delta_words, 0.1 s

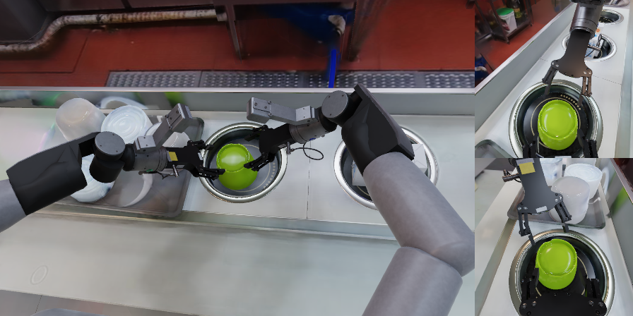R -92 783 444, -80 60 4, 5 0 100, 68. L -181 781 429, 68 68 27, 36 1 -93, 68. Camera 961, -14 87 48, 99 16 0

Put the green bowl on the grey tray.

R left 1 down 15 near 1 tipaway 0 open 1 L down 15 tipaway 0 open 1
